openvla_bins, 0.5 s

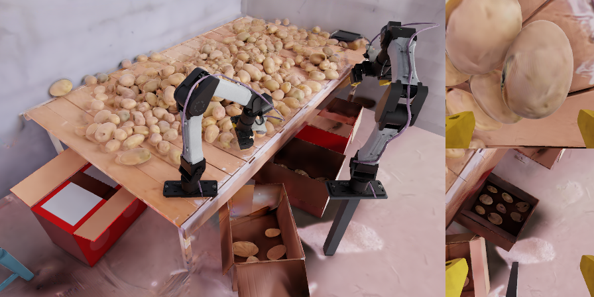R 548 -248 1145, 2 37 93, 100 -1 -1, 94. L 68 -48 1258, -17 47 87, 26 87 -42, 82. Camera 1325, 0 -75 -66

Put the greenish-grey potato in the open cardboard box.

128 128 128 128 128 128 255 126 136 142 127 127 128 221
